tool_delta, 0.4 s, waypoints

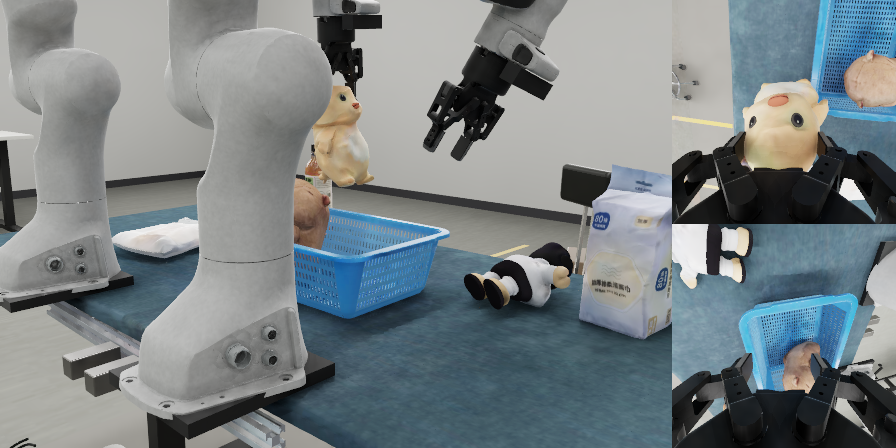R 171 92 991, -45 88 15, -71 -25 -66, 64. L 3 22 1292, 3 100 8, -64 8 -77, 73. Camera 342, 0 21 98, 100 0 0

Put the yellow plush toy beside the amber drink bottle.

R485531525506494517501 L464476543507498509460
